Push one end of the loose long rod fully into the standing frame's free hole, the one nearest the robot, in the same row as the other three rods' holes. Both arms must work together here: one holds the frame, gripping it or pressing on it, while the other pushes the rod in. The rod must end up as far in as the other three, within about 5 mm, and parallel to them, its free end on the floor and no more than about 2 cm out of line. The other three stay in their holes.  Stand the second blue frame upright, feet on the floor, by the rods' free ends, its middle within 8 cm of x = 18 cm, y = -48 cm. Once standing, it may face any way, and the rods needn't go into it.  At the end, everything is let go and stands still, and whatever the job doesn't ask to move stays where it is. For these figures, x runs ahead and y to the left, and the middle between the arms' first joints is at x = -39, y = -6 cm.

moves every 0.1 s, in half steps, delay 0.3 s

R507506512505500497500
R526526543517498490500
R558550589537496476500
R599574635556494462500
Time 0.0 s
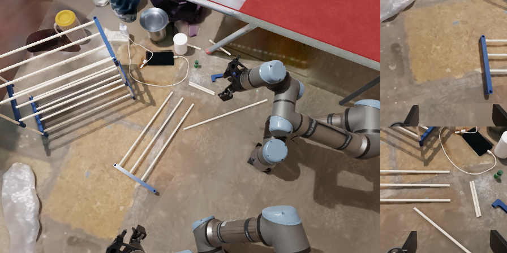C573 R536742371459588525552501585088 L440745216460589524553500585088

R638588669571490444500
R673592686579488430500
R644570645562492440500
R658562636558492433500
R659550619552494432500
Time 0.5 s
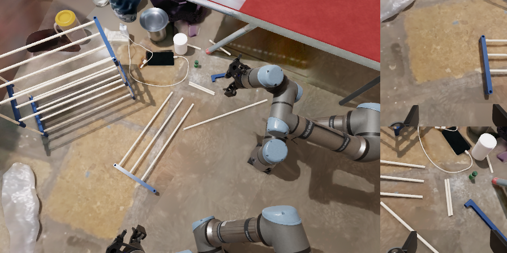C573 R548752389473585546547470583088 L440745216460589524553500585088

R657542607548494432500
R632530582538496443500
R593520554527498459500
R556510532515500475500
R531506517508500486500
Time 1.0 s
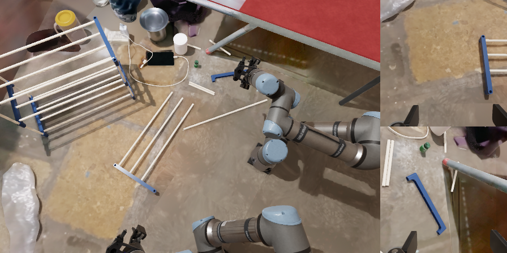C573 R572760408499573569527434570088 L440745216460589524553500585088

R514502508503500493500
R508500505
R504500502
hold
hold
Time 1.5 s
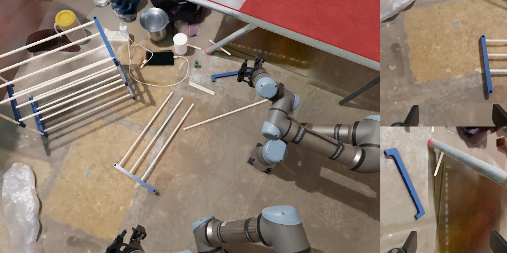C573 R578762412506568573519427566088 L440745216460589524553500585088

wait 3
R497502499499502503500
R496508500497506507500
R493518504494514513500
R490530506488524523500
R486544511484534533500
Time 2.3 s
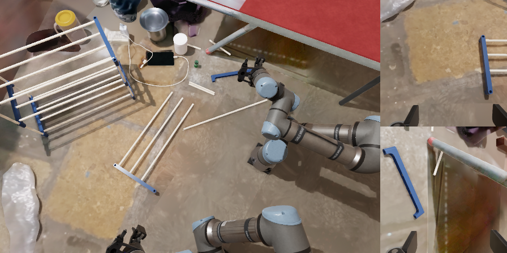C573 R579762412506568573519427566088 L440745216460589524553500585088

R481556516478544541500
R480568521476554549500
R477580528471564557500
R476592533468576563500
R473602541466584569500
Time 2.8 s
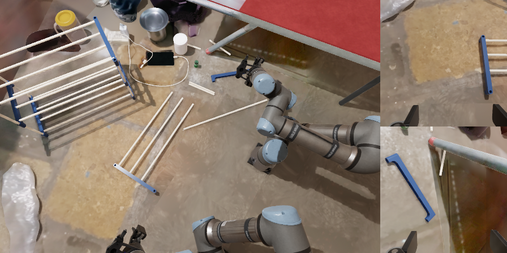C573 R577768414507575566540437567088 L440745216460589524553500585088

R475610548464594573500
R477618555462600576500
R481622562460608577500
R487626568458612578500
R493628574456616579500
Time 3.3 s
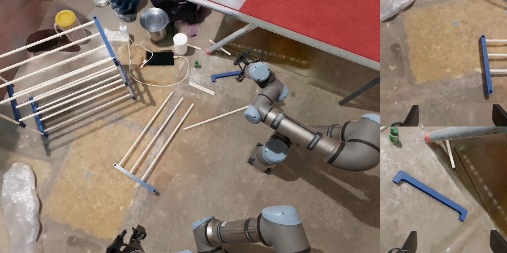C573 R573783419503587550582469548088 L440745216460589524553500585088

R502628578455618578500
R511628582454620576500
R520624581453618574500
R529620580454616571500
R536614576455612569500
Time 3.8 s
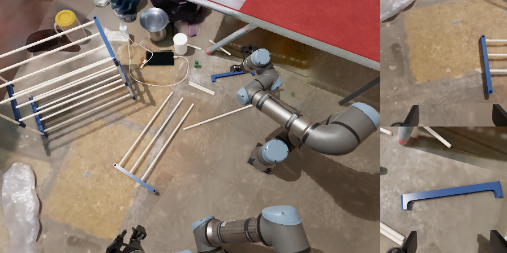C573 R571803430489595530599513493088 L440745216460589524553500585088

R543608572455606566500
R549600566457598561500
R552590560459590557500
R551580551463580552500
R549568543467570545500
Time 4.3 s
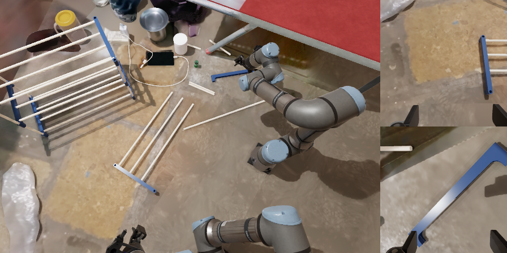C573 R576820441469593520567536435088 L440745216460589524553500585088

R544556534471558538500
R537544527476546530500
R528532520483534522500
R517520513490522515500
R510510508493512509500
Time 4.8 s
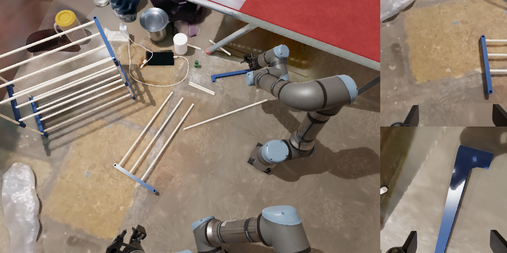C573 R583831448454587518528534410088 L440745216460589524553500585088

R505504504498506504500
R502500503
hold
hold
hold
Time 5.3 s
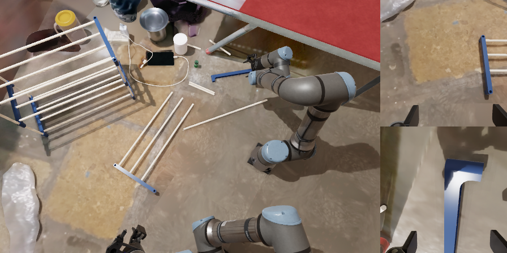C573 R586834449450585518518531407088 L440745216460589524553500585088

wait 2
R497508502487500498460
R493516504475500496460
R493520504472500496460
R490522506466500494490
R490524506464500494473
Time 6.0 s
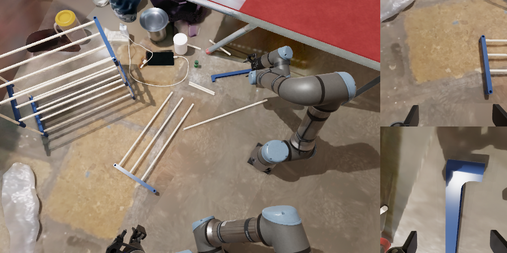C573 R586834450451585517518529406088 L440745216460589524553500585088

R488524507463500492487
R491518505471500494500
R490518503479500496500
R491518501486500497500
R490518499490500499500
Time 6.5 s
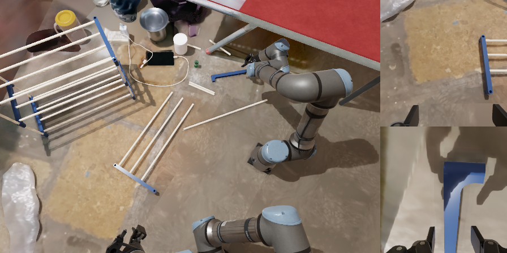C573 R584837451454589501518511402047 L440745216460589524553500585088

R490518499493500500500
R492518498
R492516498495500499500
R492514498
R492514498
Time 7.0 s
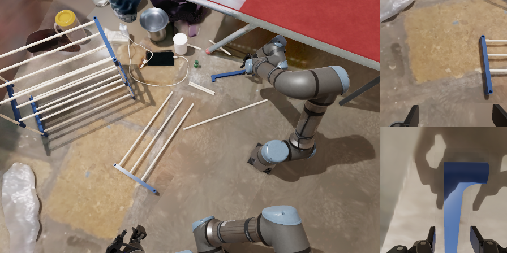C573 R583840452454589496518505402046 L440745216460589524553500585088

R492512498
R492512498
R493510500497500499500
R495510499
R495510499
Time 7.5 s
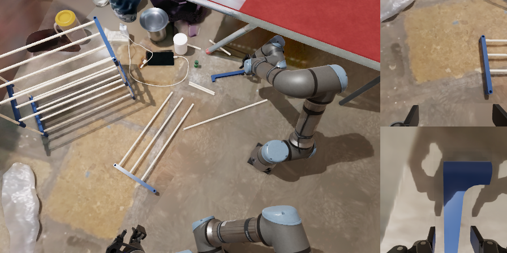C573 R582842451455589494518503402046 L440745216460589524553500585088

R495508499
R495508499497500499500
R495508499
R495508499
R495510499
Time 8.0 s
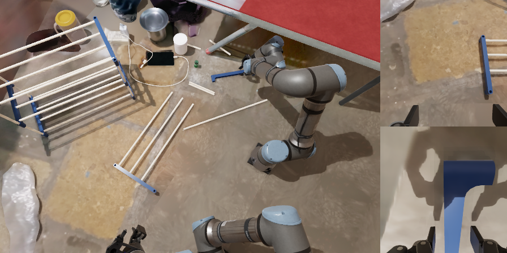C573 R582843452455589494518502402046 L440745216460589524553500585088

R495510499497500499500
R495508499
R496506500
R497504499
R497504499
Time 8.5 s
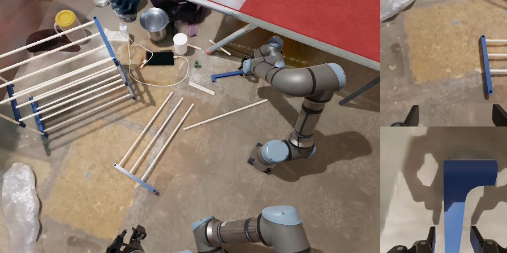C573 R581844452455589493518501402046 L440745216460589524553500585088

hold
hold
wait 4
R502500499500500500460
R502500499500500500460
R500500500500500500460
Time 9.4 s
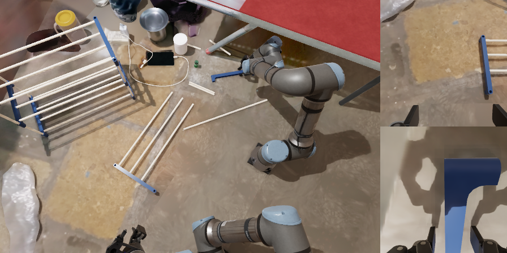C573 R581845451455589492518500402046 L440745216460589524553500585088

hold
R500500500500500500468
R500500500500500500479
R500500500500500500480
R500500500500500500480
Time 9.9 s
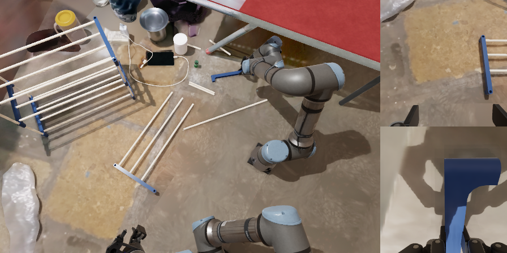C573 R581845451455589492518500402021 L440745216460589524553500585088

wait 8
R500488500
R500476500
R500464500
R501452502
R501448502
R501446502
R501446502
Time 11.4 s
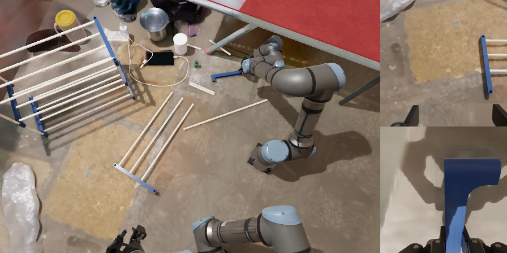C573 R581842451455589492518500402021 L440745216460589524553500585088

R499452503
R499464503
R499476503
R499486503
R501490502
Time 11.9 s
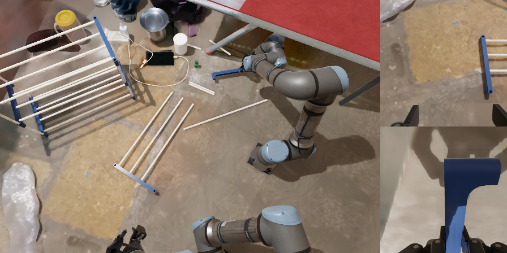C573 R581835451455589492518500402021 L440745216460589524553500585088

R501494502
hold
hold
hold
hold
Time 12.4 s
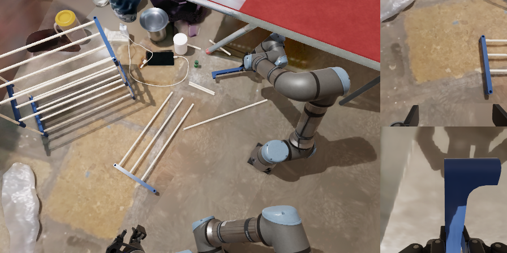C573 R581833451455589492518500402021 L440745216460589524553500585088

hold
R499502498
R499500494498496501490
R498498485499490503490
R496496474500482504490
R495492464501476509490
R493488453502470511490
R494484443504464514490
R493480434505458516490
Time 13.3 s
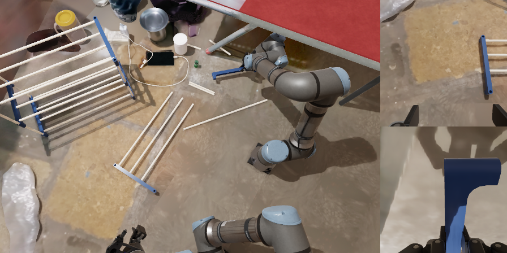C573 R580833450455589490523501403021 L440745216460589524553500585088

R491476426505452520490
R491472419506448522490
R490468413508446525490
R489464407508444530490
R487462403510442533490
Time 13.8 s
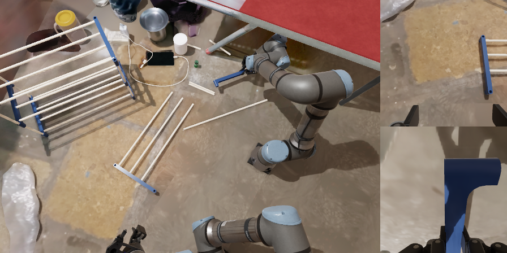C573 R579830441451585482542506410021 L440745216460589524553500585088

R487458400514440538490
R486454399515440540490
R485452397517442544490
R485448397519444547490
R486446399520446549490
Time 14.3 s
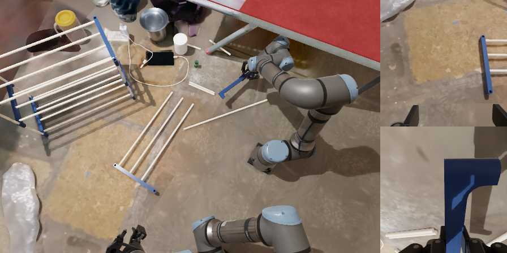C573 R578825427444578471566520427021 L440745216460589524553500585088

R485444400522448549490
R485442404523450551490
R484442407524454553490
R485442411524458553490
R487444415526462552490
